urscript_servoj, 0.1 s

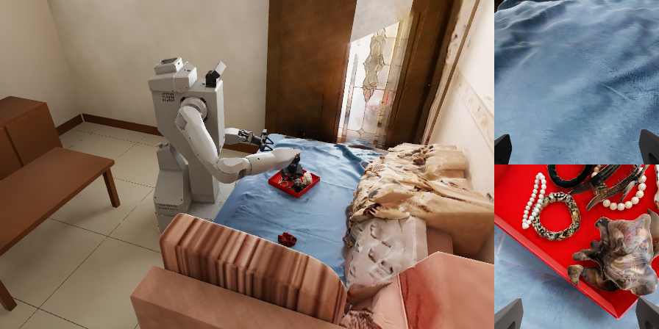R joints -68 -53 81 93 -13 -29 69, 590 -178 122, -4 32 -95, 99 11 0, 81. L joints -31 4 2 -127 3 25 0, 445 244 73, 94 0 -34, -1 -100 -2, 89. Torso joints -625. Base. Camera 545 -1788 1302, -11 82 -56, 99 14 0
servoj([-1.1846, -0.9180, 1.4175, 1.6280, -0.2194, -0.5047, 1.2033]) # right
rq_move(27) # right
servoj([-0.5472, 0.0732, 0.0386, -2.2155, 0.0567, 0.4410, -0.0021]) # left
rq_move(2) # left
set_torso([-0.625])
set_base([0.000, 0.000, 0.0000])

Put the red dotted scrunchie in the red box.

servoj([-1.1723, -0.9707, 1.4031, 1.6369, -0.2360, -0.5219, 1.1834]) # right
rq_move(23) # right
set_base([0.000, 0.000, -0.0004])
